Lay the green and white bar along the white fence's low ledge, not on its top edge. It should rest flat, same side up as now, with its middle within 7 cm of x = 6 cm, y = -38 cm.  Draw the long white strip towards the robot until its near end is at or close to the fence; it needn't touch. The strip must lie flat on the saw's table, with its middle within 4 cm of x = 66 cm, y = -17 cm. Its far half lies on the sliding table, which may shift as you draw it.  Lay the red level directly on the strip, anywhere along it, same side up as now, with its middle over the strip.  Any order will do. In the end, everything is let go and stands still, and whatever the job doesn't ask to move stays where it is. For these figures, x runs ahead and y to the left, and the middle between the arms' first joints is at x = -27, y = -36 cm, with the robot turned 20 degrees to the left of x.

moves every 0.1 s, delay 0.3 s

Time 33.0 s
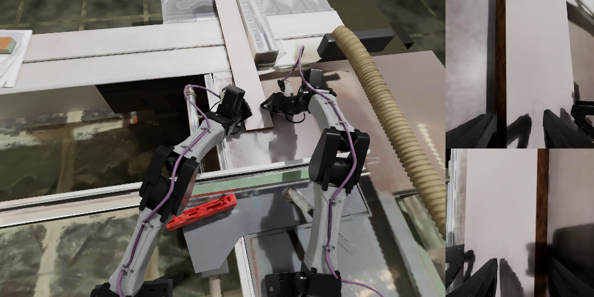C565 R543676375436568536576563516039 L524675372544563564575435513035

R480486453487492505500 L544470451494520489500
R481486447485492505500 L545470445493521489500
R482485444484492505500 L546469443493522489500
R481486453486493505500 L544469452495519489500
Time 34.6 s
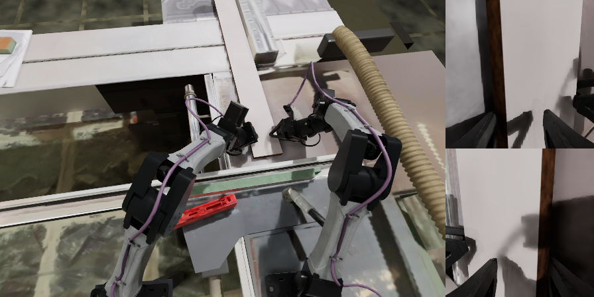C565 R549676344435575513576563515039 L531675341559574533575435513035

R480484445482494506500 L538465452496518487500
R481484448482495506500 L538464455497518487500
R486487462486496504500 L528473467498513490500
R489490471489497502500 L519480476498510492500
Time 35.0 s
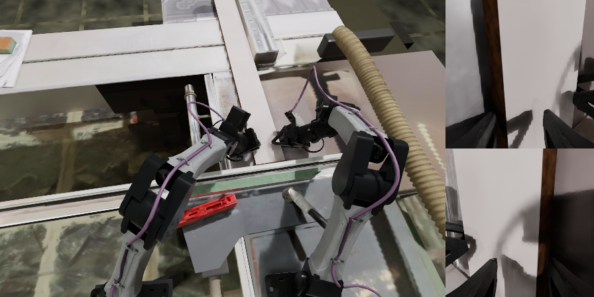C565 R551676337435576507576563515039 L532675334561575526575435513035

R492492478491498501500 L513484481498507494500
R494494481492499500500 L509488483498506496500
R497495482492499499500 L506491483497505497500
R499496484492499499500 L503494484497505497500
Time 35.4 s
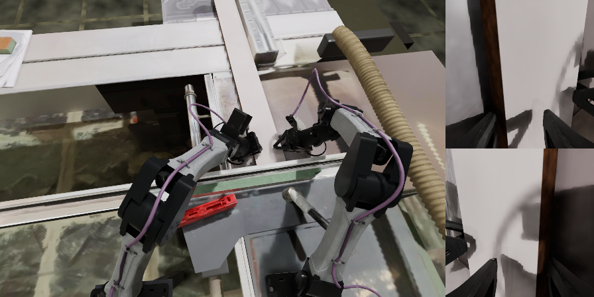C565 R551676333435576505576563515039 L533675330562575522575435513035

R501497485493500498500 L500496484497504498500
R503498486493500498500 L498497487497503499500
R503499488494500498500 L496496491499502500500
R504500489495499497500 L494497493499501501500
R505501491495500497500 L491499493
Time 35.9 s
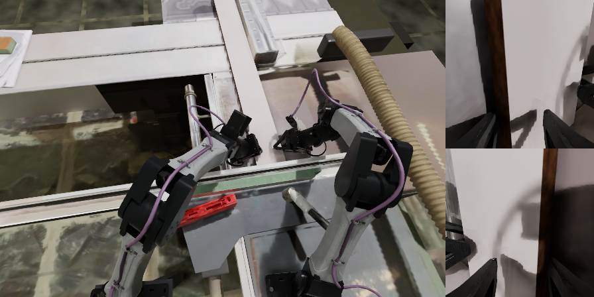C565 R551676333435576504576563515039 L533676328563575519574435514035

R505501491495500497500 L491499493498500502500
R504500491495500498500 L492499492
R503500491495499498500 L493499491
R502500491495499498500 L493499492
